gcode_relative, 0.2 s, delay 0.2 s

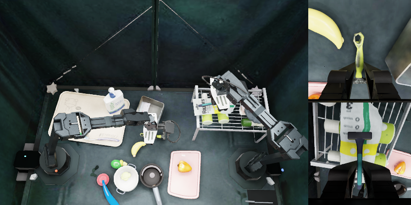R 227 -263 241, -1 -2 -100, -98 -19 1, 7. L 139 0 37, -2 -20 -98, 100 -7 -1, 16. Camera -297 3 1304, 44 0 -90, 3 -100 1

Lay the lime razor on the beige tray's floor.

T1 G91 G1 X-17.8 Y51.0 Z-1.6 A-0.4 B-0.4 C-2.1 S0.6
T2 G91 G1 X3.3 Y50.2 Z13.7 A0.1 B-0.4 C-1.3 S10.3
